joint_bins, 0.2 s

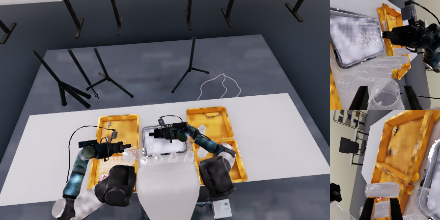R joints -46 -36 39 -108 -70 39 -52, 339 82 231, 20 89 -42, 22 -45 -86, 20. L joints 16 60 30 -127 121 64 92, 242 234 302, 27 -82 -50, -21 -56 80, 46. Camera -145 6 1334, 52 -2 -85, -9 -100 -2

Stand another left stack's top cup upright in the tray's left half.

135 129 125 137 96 117 101 108 127 118 121 129 131 116 120 231
